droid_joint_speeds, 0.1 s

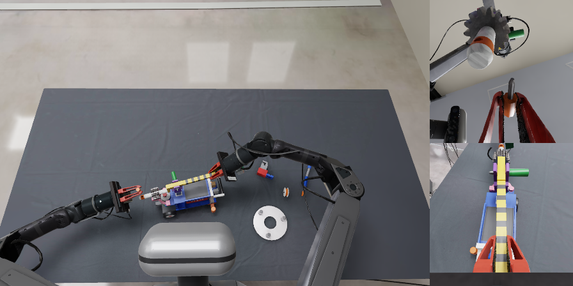R joints 36 145 -78 26 -55 133, 427 -44 229, -18 68 -71, 97 26 1, 14. L joints -5 116 -71 -116 47 -21, 370 207 247, 24 -94 23, 94 29 20, 12. Camera 65 -30 1208, 45 -3 -89, -3 -100 2

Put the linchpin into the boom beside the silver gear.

[0.00, 0.00, 0.00, 0.00, 0.00, 0.00, 1.00, 0.05, -0.01, 0.05, -0.12, 0.03, -0.04, 1.00]
